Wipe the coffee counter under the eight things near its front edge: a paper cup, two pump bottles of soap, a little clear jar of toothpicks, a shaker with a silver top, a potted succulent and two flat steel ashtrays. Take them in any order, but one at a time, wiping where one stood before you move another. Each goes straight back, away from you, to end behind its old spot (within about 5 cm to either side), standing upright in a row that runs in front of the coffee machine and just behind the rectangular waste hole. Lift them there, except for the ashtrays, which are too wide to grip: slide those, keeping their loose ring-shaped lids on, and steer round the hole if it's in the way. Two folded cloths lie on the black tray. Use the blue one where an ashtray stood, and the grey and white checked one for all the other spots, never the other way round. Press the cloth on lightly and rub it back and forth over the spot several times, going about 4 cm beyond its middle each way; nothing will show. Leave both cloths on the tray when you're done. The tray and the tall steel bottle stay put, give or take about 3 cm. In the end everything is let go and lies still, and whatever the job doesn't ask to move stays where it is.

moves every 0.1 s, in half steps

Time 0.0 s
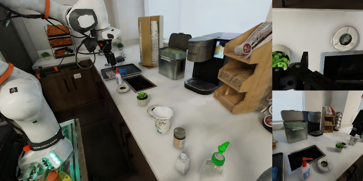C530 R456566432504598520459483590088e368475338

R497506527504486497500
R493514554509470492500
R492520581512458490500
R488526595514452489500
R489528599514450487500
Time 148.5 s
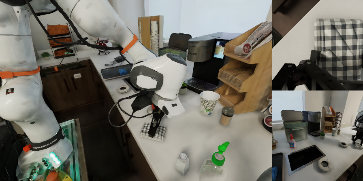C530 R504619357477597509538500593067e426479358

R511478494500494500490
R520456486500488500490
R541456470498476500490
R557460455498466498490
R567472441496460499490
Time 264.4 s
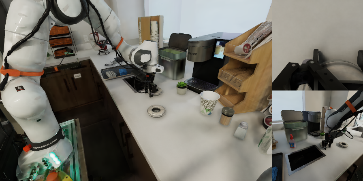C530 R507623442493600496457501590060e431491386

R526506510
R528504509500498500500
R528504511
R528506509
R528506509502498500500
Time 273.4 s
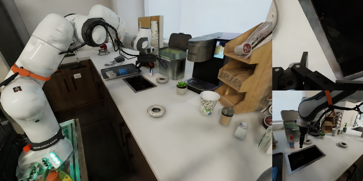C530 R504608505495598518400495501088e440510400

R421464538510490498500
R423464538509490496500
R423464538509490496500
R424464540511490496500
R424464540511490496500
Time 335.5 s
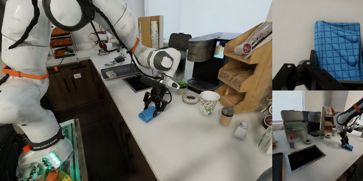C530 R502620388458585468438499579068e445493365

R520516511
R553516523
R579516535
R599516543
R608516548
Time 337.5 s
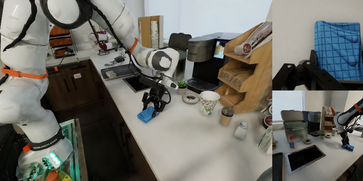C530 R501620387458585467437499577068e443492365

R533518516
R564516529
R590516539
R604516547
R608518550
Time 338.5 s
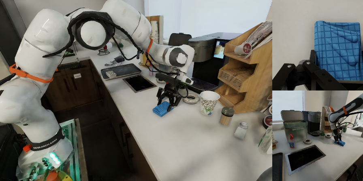C530 R523620397458585469439499579068e455507370

R469498483
R438498470
R414498460
R396500451
R387498447
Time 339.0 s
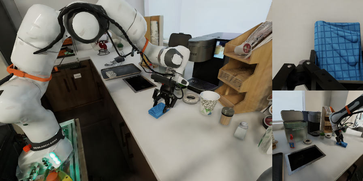C530 R515620394458585468438499578068e451501369

R383498446
R388498451
R397498455
R443508476
R487516496
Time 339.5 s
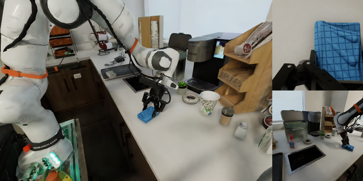C530 R501620387458585467437499578068e443491366

R533518516
R564516529
R588516539
R604516547
R608518550
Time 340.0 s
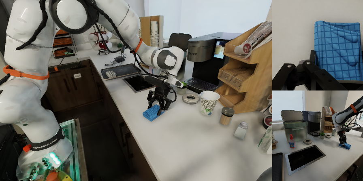C530 R510620391460586468438500578068e447496367

R611518552
R602518547
R595518542
R551508522
R511498504
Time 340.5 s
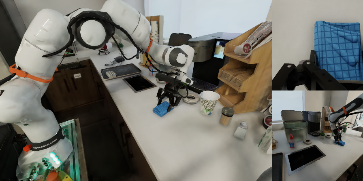C530 R523620397459585469439499579068e455507371

R469498485
R438498472
R416498462
R423500465
R423498465
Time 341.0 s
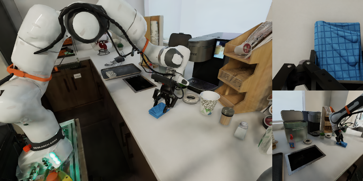C530 R516620394458585467438500578068e451502370

R429500466
R434500469
R438500472
R445500477
R454500480
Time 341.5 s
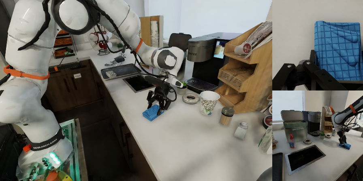C530 R507620390459585467437500578068e446495368

R458500483
R463500486
R467500487
R470500489
R472500489
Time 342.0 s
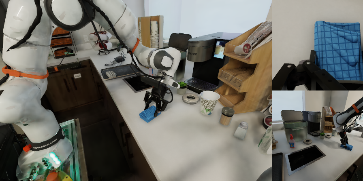C530 R503620388459585467437500578068e444493367

R476500492
R481500493
R485500495
R487500496
R489500498
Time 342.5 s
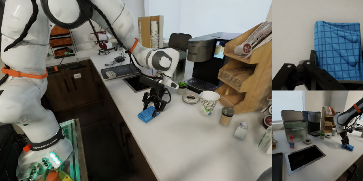C530 R501620387459585467437500578068e443492366

R494500499
hold
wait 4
R500496502
R500492502
R500464502
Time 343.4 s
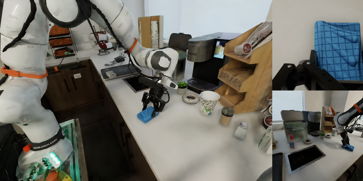C530 R501619387459585467438501578068e442491366

R500436502
R499410506500502502490
R497390509500504502490
R492400534500510502490
R486418559500518502490
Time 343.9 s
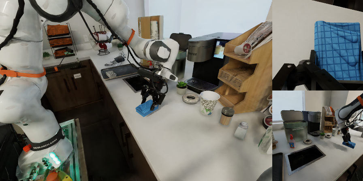C530 R499608389458585469442500581068e437487365

R482446580500526502490
R478468593498528502490
R479480597497530505490
R481484599497532505490
R483486600497532505490
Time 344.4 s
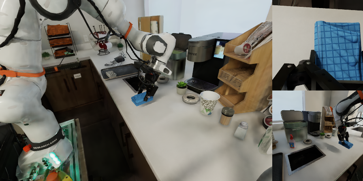C530 R493604406453586479459499591068e435486367

R487490600497532505490
R487490600497532505490
R487492602497532505490
R488492604499532504490
R488494606498532502490
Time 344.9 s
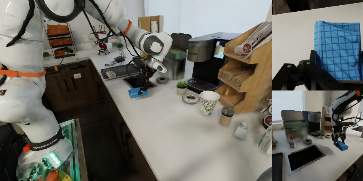C530 R488603422449585490480500598068e435487370

R491496607498532502490
R491496607498532502490
R491496607498532502490
R491496607500532500490
R491496607500532500490
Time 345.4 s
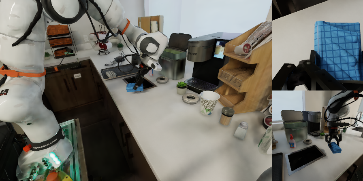C530 R483603440447585501502500600068e435488374

R489496608500532500490
R487496608500532502490
R487496608500532502490
R487498608500530502490
R485498608500530502490
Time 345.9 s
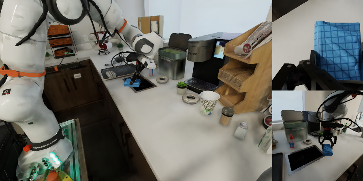C530 R479603457449585512523500597068e434489377

R485496610500532502490
R485496612500532502490
R483496613500532502490
R483496611500532502490
R483496613500530502490
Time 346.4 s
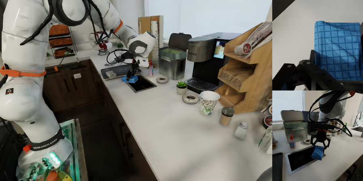C530 R474603475453585523544500590068e433490381

R483496613500530502490
R483496613500530502490
R484496615502532502490
R482496615502532502490
R482496615502532502490
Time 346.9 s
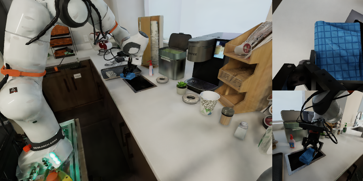C530 R470603490459586531561500579068e431491386

R480496617503532504490
R480496619503530504490
R480496619503530504490
R480496619502530502490
R480496619502532502490
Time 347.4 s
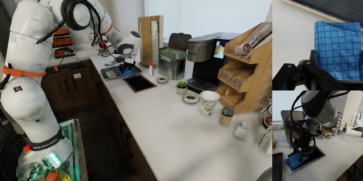C530 R464603509467585540578500563068e429494393

R481498621502532502490
R482498619502532502490
R484500619500532502490
R484500619500530502490
R485502620500530500490
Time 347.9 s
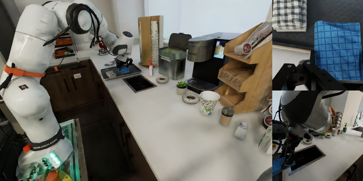C530 R460602525475585547589501546068e426498400

R485502620500530498490
R487504620500530498490
R488516614499528496490
R490528605499524496490
R498544582499516496490
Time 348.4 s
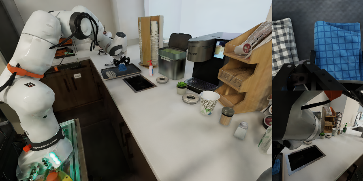C530 R455604543485585551597502525068e421505410

R503554560499508496490
R510542543
R512538532
R511530528
R506526525
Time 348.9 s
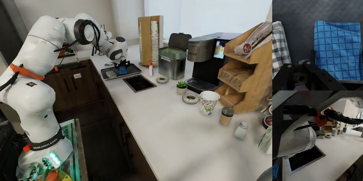C530 R455612546487585551598503521068e421511414

R503518526501496496490
R502516524501496496490
R501516526501494496490
R498518525501494496490
R499520527501494496490
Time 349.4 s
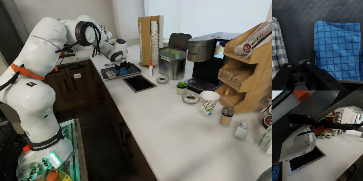C530 R456615546488585551598502520068e421513415

R499520527501494496490
R499516527501494496490
R497510527501494496490
R497504527501492496490
R496504525501492496490
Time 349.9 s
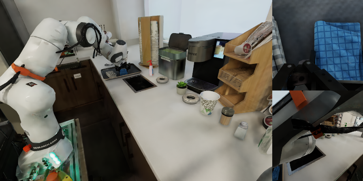C530 R456617546488585551598502520068e421514416

R496506525501492496490
R496506523501492496490
R496506521501494496490
R497504517
R500502510
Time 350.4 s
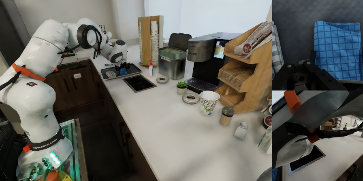C530 R455617549488585552598500522068e421516417

R503502504
R504502497
R503502495
R501502494
R501502494
R501502494
R501502494
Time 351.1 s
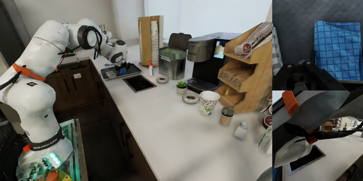C530 R455617550488585552597500522068e421517418

R501502494
R501502496
R501502496
R499500496
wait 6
R499500496500500500521
R499500496500500500521
R503476481500500500521
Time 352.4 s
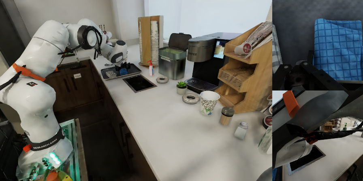C530 R455618549488585551597500522074e421517418

R507448470500500500514
R506416462502500502506
R504392455
R500380451
R498378452
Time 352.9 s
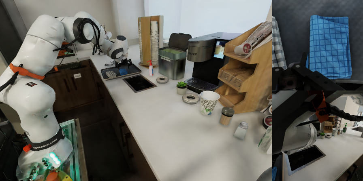C530 R459608544489586551598500522088e420509413

R494380452
R492384455
R490414467
R488444478
R487470486
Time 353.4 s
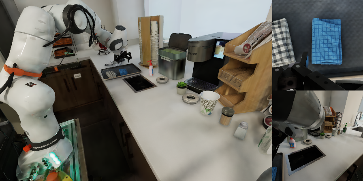C530 R460593539488586550597500523088e418499406

R489484494
R489486498
R492482501
R492482503
R495484505
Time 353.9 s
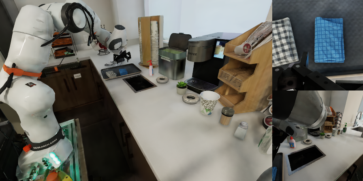C530 R458592537488586550597500523088e418498405

R499492504
hold
R502504502
R503504504
R501504504
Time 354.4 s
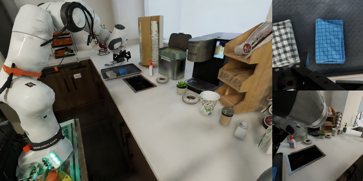C530 R458591537487585551597501522088e418497404

R501502504
R501502504
hold
hold
hold
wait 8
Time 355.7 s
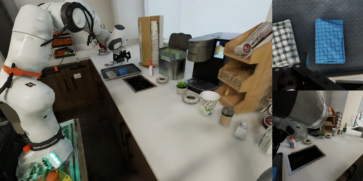C530 R458591537488585551598501522088e418497404

hold
hold
hold
hold
hold
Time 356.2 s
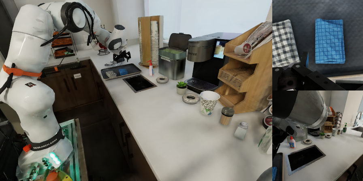C530 R458591537488585551598501522088e418497404

hold
hold
hold
hold
hold
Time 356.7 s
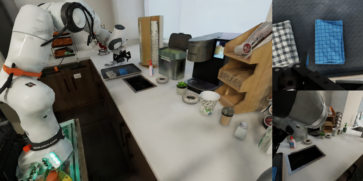C530 R458591538488585552598501522088e418497404

done
